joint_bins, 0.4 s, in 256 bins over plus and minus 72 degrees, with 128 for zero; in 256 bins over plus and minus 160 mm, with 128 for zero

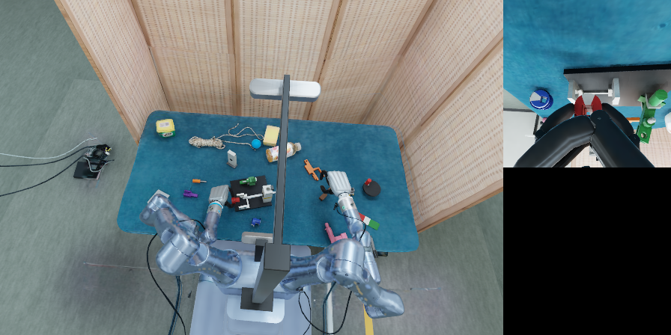R joints -18 -110 74 -105 -65 -7 291, 396 -243 179, 16 74 -66, 93 12 36, 23, tips -30 100 109, -51 118 133, -52 87 95, -55 85 65, -70 83 53. L joints -41 -102 -3 -107 31 89 32, 326 137 59, 7 -73 -68, 99 12 -3, 30, tips 21 99 116, 44 120 138, 38 76 82, 48 74 63, 62 70 51. Camera -155 32 1297, 47 2 -88, 8 -100 2

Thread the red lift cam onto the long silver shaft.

128 128 128 128 128 128 128 74 128 128 128 128 128 128 128 128 128 128 128 128 128 128 128 127 127 127 129 127 128 129 0 128 128 128 128 128 128 128 128 128 128 128 128 128 128 128
